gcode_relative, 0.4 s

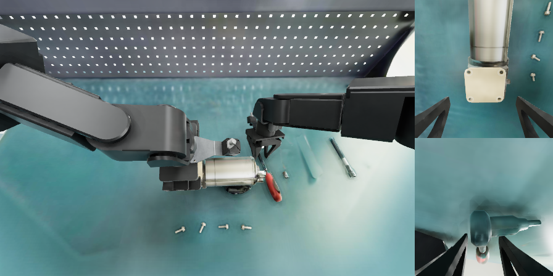R 476 -151 19, -47 1 -88, 21 -97 -12, 40. L 379 69 203, 21 -9 -97, -98 -3 -20, 84. Base. Camera 217 26 578, 51 0 -86, -1 -100 0

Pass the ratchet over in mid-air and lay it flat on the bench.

T1 G91 G1 X0.0 Y0.0 Z0.0 A0.0 B0.0 C0.0 S36.9
T2 G91 G1 X-1.4 Y0.1 Z-0.9 A0.0 B0.2 C0.0 S82.0
